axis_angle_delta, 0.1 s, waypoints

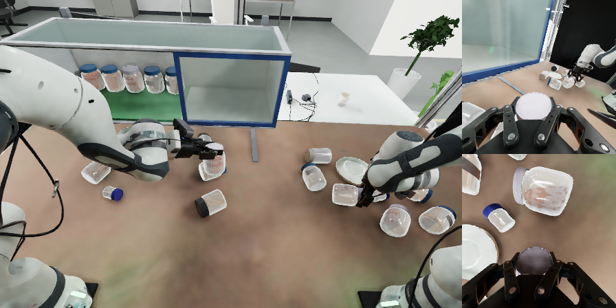R 378 -518 67, 2 -2 -100, -91 42 -3, 72. L 479 81 231, 40 -85 -35, -84 -49 23, 71. Camera -144 34 822, 71 -1 -71, 2 -100 3

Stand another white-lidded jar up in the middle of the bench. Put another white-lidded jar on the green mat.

right position: 1.1 0.8 1.8; rotation: -0.93 0.35 -0.10 7.4; gripper: 6.2
left position: 1.0 4.5 4.5; rotation: -0.52 0.50 0.70 5.7; gripper: 6.2
